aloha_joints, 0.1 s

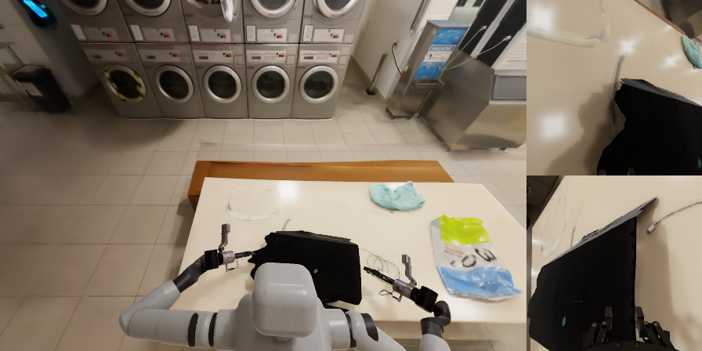R joints -58 52 46 -88 84 51 37, 286 -483 164, 64 49 -60, -16 -67 -72, 28. L joints -16 67 43 -119 -116 27 21, 369 119 167, 41 -62 -67, -12 -76 64, 28. Camera -88 53 1289, 67 0 -74, 0 -100 0
[-0.280, 1.171, 0.758, -2.083, -2.027, 0.475, 0.375, 0.40, -1.004, 0.913, 0.799, -1.541, 1.460, 0.898, 0.649, 0.40]

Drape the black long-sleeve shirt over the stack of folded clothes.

[-0.261, 1.352, 0.689, -2.167, -2.131, 0.468, 0.325, 0.41, -1.135, 0.904, 0.958, -1.550, 1.449, 0.945, 0.732, 0.42]
